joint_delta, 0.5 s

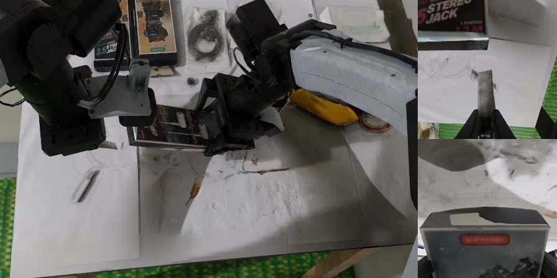R joints 28 113 75 -42 -33 110, 301 -42 56, -13 55 -82, -98 -20 2, 70. L joints -35 95 85 -78 6 43, 239 119 170, -3 -12 -99, -98 -20 5, 11. Camera 5 -2 713, 39 -6 -92, -3 -100 5

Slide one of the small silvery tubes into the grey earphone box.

R500500500500500500496 L501494508527489508497
